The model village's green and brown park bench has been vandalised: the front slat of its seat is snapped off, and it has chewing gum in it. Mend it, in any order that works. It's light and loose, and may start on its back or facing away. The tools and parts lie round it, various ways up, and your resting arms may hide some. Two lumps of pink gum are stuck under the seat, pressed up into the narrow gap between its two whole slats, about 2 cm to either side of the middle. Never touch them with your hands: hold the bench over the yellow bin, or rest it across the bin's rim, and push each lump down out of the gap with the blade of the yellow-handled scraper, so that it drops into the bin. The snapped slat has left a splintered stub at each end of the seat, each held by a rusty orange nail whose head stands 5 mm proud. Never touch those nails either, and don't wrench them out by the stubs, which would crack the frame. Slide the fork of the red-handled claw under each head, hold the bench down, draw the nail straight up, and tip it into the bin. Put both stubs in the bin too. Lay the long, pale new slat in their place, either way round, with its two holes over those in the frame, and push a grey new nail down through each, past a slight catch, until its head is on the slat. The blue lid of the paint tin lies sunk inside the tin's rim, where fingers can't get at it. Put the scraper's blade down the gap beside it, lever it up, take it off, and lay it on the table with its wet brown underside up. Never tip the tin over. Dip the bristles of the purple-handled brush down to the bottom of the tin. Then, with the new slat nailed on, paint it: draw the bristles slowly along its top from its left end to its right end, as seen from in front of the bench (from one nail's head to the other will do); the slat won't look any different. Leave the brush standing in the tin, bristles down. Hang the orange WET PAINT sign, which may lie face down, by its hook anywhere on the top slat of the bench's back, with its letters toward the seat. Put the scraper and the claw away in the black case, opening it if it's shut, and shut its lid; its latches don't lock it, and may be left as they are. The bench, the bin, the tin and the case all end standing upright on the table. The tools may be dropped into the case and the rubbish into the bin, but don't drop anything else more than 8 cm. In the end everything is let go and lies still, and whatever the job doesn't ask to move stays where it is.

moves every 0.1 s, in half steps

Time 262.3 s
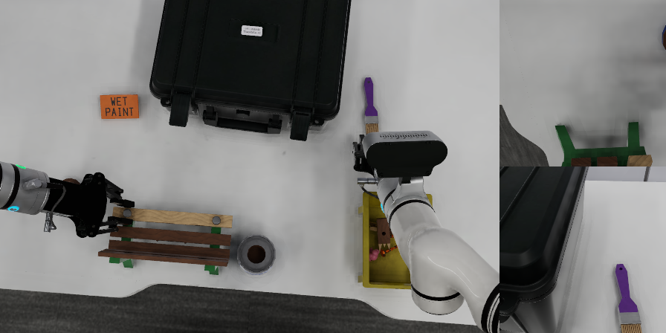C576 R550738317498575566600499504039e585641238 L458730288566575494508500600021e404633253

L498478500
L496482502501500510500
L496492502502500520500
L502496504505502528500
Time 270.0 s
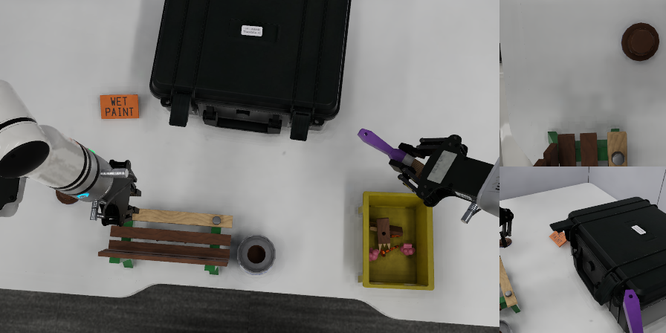C576 R550699300437565543553496584020e615611227 L460725291518598499508500600020e408614269

hold
hold
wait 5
R466496502508486497490e493508513
R381490499527450491490e471524549
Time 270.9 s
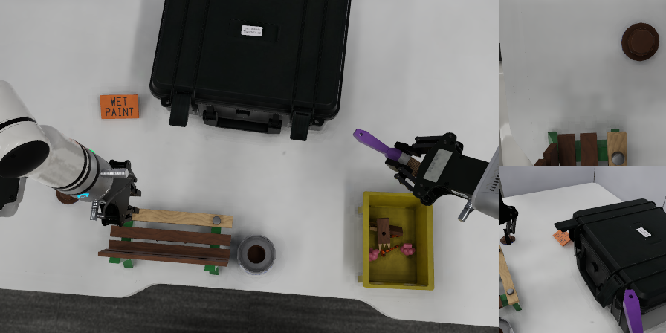C576 R545698301435564540545490589020e613612230 L460725291518598499508500600020e408614269

R287480486551410486490e440538591
R242474460565388487490e414540610
R266474442563394489490e407530601
R343484447542430493490e431516566
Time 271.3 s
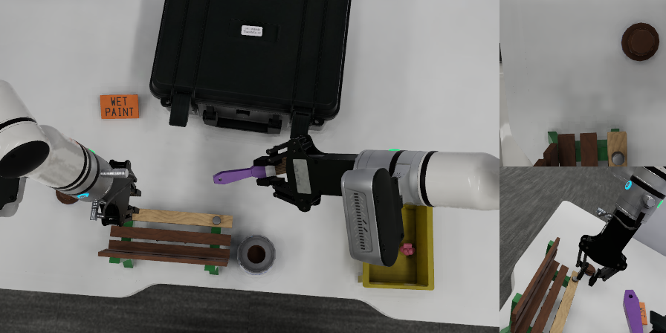C576 R502694294421560516479451585020e600618246 L460725291518598499508500600020e408614269

R430494472518470498490e467506528
R483500490504492500490
hold
hold
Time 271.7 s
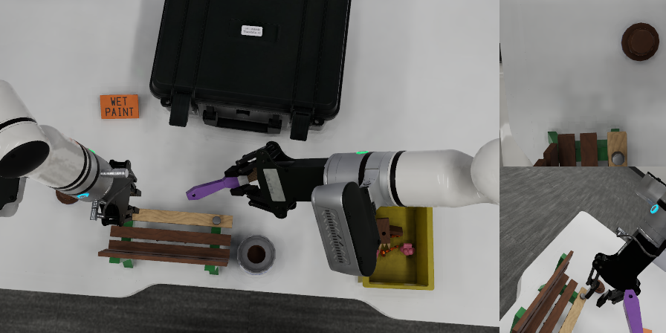C576 R496693292421560512472447580020e596618250 L460725291518598499508500600020e408614269

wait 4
L502498496498496496500e496502496
L509490487489486489500e484510486
L519478476478472480500e473522471
L529460473470460469500e463528458
